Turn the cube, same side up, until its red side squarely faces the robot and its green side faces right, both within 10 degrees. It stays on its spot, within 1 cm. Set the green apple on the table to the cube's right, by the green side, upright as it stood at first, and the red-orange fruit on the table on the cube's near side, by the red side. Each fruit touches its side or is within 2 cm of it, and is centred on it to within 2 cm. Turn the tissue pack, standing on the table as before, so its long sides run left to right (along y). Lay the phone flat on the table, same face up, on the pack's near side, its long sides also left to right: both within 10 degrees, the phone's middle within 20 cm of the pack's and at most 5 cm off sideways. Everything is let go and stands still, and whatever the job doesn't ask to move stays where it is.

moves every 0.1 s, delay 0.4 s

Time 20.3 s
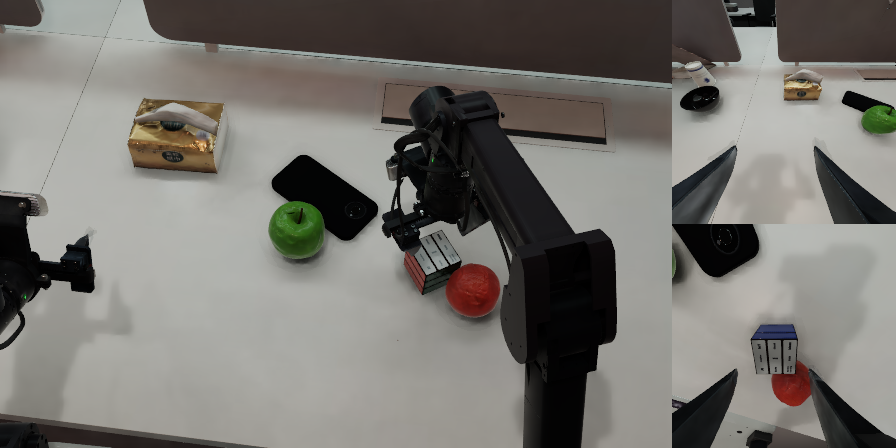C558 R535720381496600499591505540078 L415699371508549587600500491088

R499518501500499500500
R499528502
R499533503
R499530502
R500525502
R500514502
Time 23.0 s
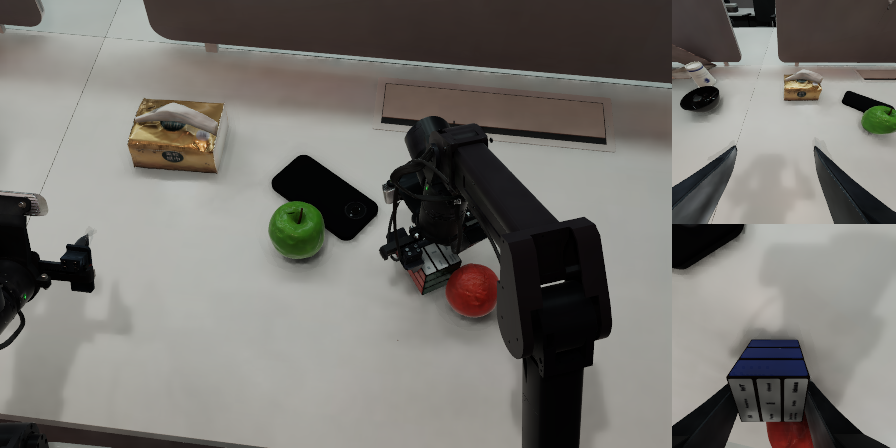C558 R535734381496600499589505545057 L415699371508549587600500491088

R500496501500459499490
R500497501501458500490
R500498500500460500490
R499499500500466500490
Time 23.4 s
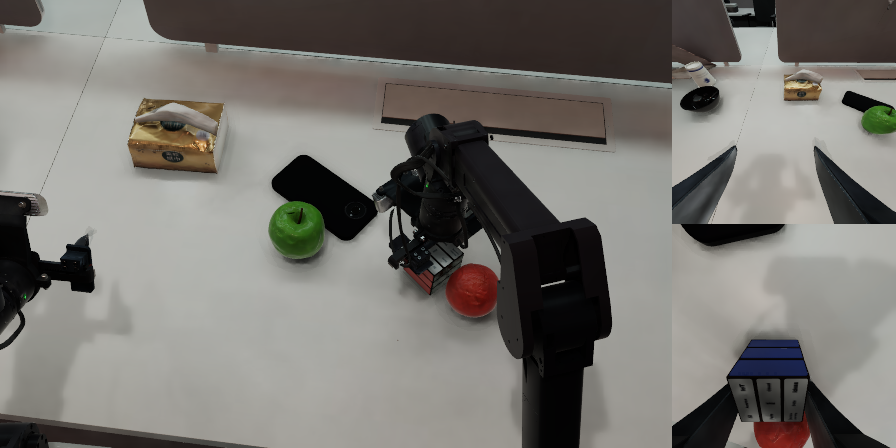C558 R535732381497600497566504575057 L415699371508549587600500491088

R499498500500472500490
R499500500500481500490
R500502500500489500490
R500504500501495500490
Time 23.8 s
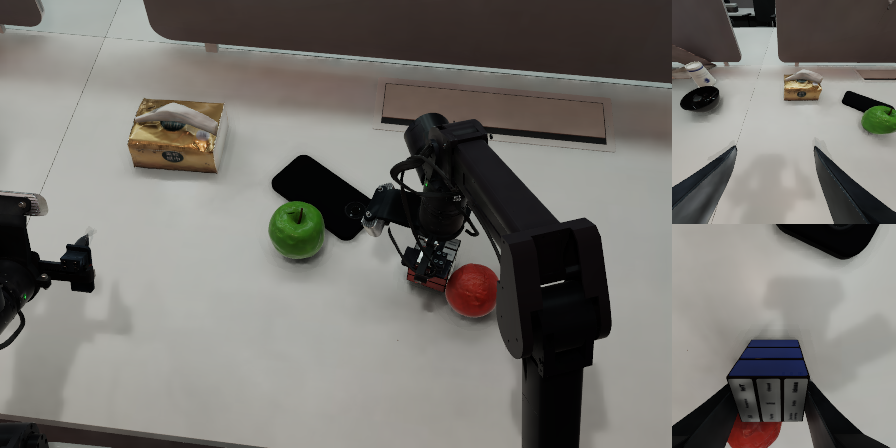C558 R535732380499600496526504596057 L415699371508549587600500491088

R500505500
R500502500
R499500501
hold
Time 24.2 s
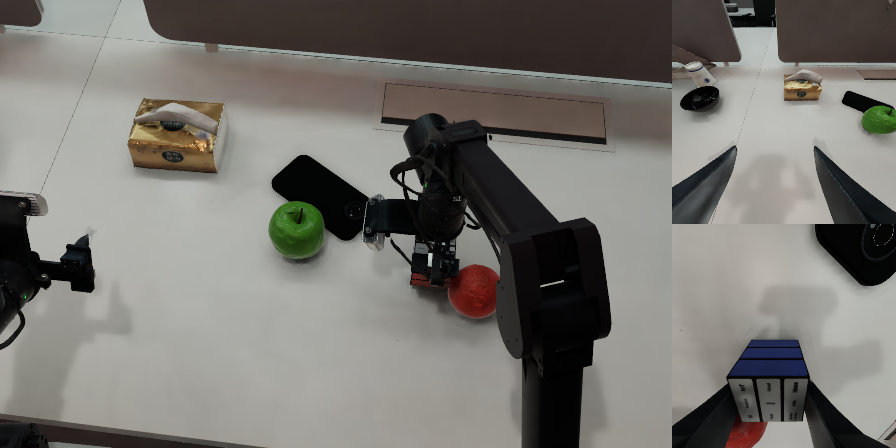C558 R535734380499600496513504599057 L415699371508549587600500491088

hold
R499500501500499500515
R499500501500499500515
R499500501500500500513
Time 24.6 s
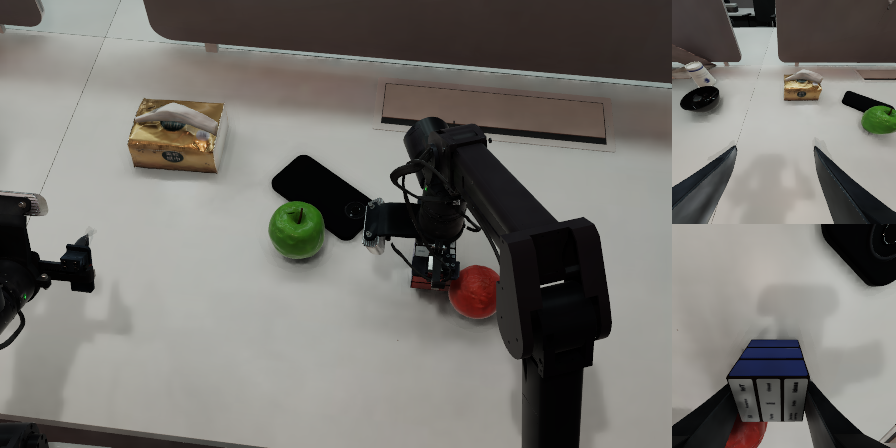C558 R535734380499600496513504599057 L415699371508549587600500491088

hold
hold
hold
hold
